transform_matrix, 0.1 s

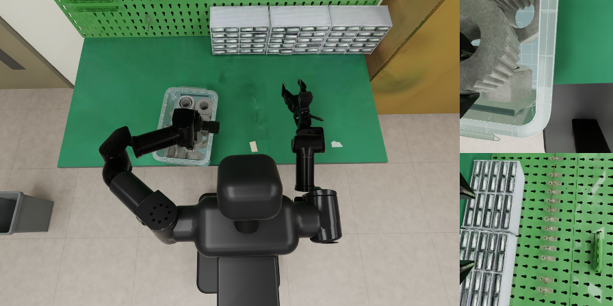R 617 -258 300, 99 15 -3, 15 -99 7, 68. L 384 222 153, -21 9 -97, -97 6 22, 36. Camera -34 40 1261, 32 0 -95, -3 -100 -1
right matrix: 0.023 0.148 0.989 0.617 0.078 -0.986 0.146 -0.258 0.997 0.074 -0.034 0.300; gripper: 0.068
left matrix: -0.074 -0.974 -0.213 0.384 -0.994 0.056 0.091 0.222 -0.077 0.218 -0.973 0.153; gripper: 0.036

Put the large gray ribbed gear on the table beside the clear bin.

right matrix: 0.053 0.176 0.983 0.610 0.114 -0.979 0.169 -0.260 0.992 0.103 -0.072 0.296; gripper: 0.053
left matrix: -0.075 -0.976 -0.204 0.387 -0.994 0.058 0.090 0.223 -0.076 0.209 -0.975 0.191; gripper: 0.016
